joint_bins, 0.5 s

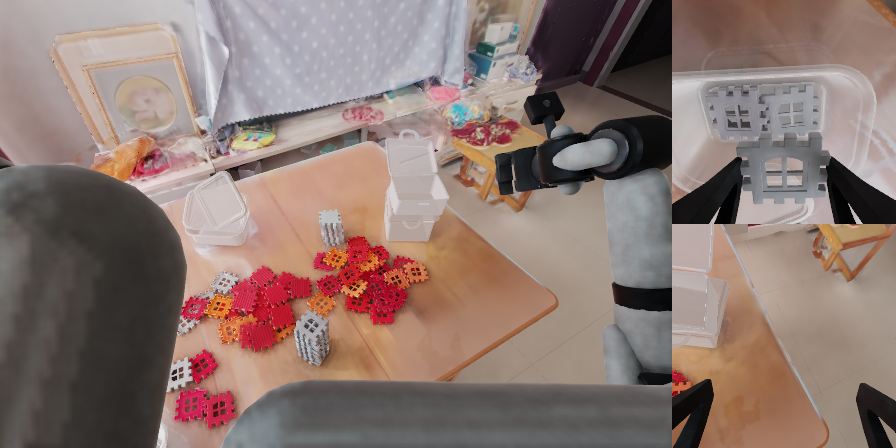R joints -3 23 10 -139 35 89 19, 546 -271 318, 73 -13 -68, 2 -98 21, 89. L joints -28 107 -89 -114 -41 -3 -14, 120 414 90, 0 -1 -100, -91 42 0, 52. Torso joints 700. Base. Camera 63 61 681, 69 1 -72, 2 -100 0

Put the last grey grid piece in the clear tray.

128 128 128 128 128 128 128 253 133 123 128 135 133 129 133 130 128 128 128 128
